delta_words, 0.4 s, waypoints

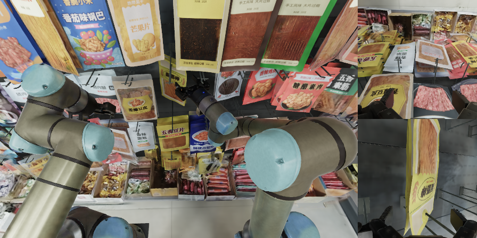R 6 513 688, -51 -4 86, -86 0 -51, 88. L -317 505 478, -3 87 49, -100 -2 -3, 88. Camera 1718, -3 75 66, 100 3 0

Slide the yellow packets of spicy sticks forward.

R left 18 down 3 away 68 ccw 3 close 9
